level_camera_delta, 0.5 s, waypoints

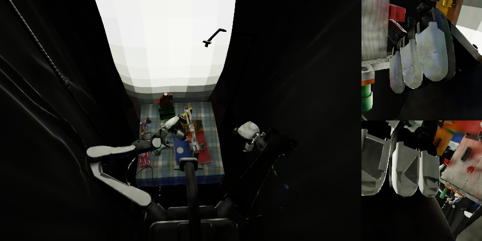R 350 1039 502, -46 89 -8, 37 11 -92, 85, tips 37 131 72, 41 19 87, 26 79 3, 39 82 -12, 57 74 -22. L 56 1018 543, 97 20 -12, 9 13 99, 61, tips 20 -116 83, 22 -33 89, 19 -76 14, 35 -76 4, 52 -75 -7. Camera 1162, 1 85 52, 100 -1 0

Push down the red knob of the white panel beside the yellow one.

R500500500500500500503t500499500i500500500l500500500 L501516501500499500505t500501500i500499500
